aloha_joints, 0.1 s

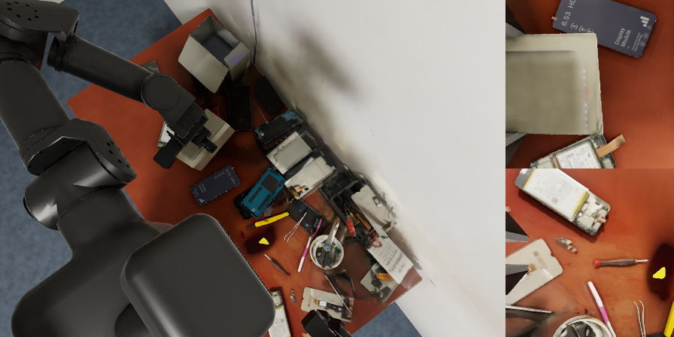R joints 58 -58 -16 -134 23 14 65, 168 -308 128, -4 28 -96, 99 16 0, 23. L joints -5 88 -49 -130 -50 -18 -55, 198 317 126, 2 1 -100, -27 96 0, 83. Camera 187 28 1048, 10 13 -99, 81 -59 0
[-0.079, 1.532, -0.856, -2.277, -0.865, -0.321, -0.968, 0.78, 1.014, -1.010, -0.285, -2.342, 0.410, 0.251, 1.140, 0.22]

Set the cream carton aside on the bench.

[-0.037, 1.574, -0.900, -2.321, -1.003, -0.374, -0.894, 0.66, 1.014, -1.010, -0.285, -2.342, 0.410, 0.251, 1.140, 0.23]
